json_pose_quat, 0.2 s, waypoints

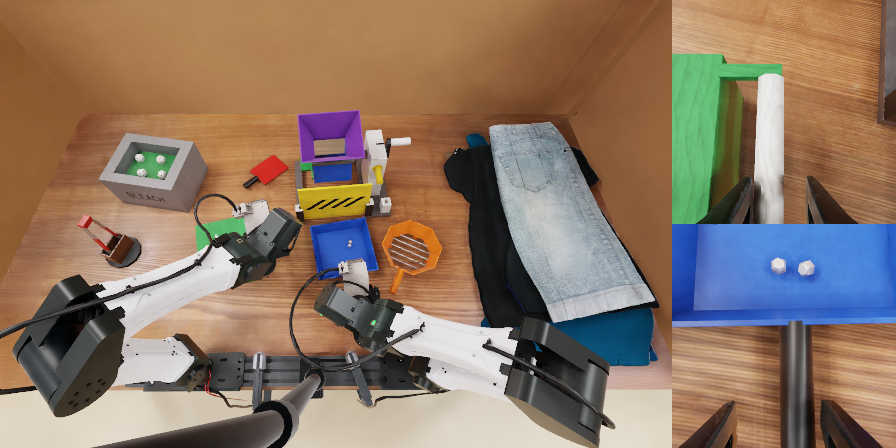R 168 -85 36, 57 13 -81, 18 -98 -3, 39. L 289 117 88, 63 16 -76, 26 -97 1, 26. Camera -48 -50 805, 46 0 -89, 0 -100 0
{"right": {"position": [0.168, -0.085, 0.036], "rotation": [0.042, -0.948, -0.080, -0.307], "gripper": 0.039}, "left": {"position": [0.289, 0.117, 0.088], "rotation": [0.040, -0.931, -0.126, -0.341], "gripper": 0.026}}

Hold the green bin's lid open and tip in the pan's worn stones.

{"right": {"position": [0.168, -0.092, 0.021], "rotation": [0.024, -0.951, -0.084, -0.297], "gripper": 0.040}, "left": {"position": [0.290, 0.121, 0.075], "rotation": [0.047, -0.936, -0.117, -0.330], "gripper": 0.027}}
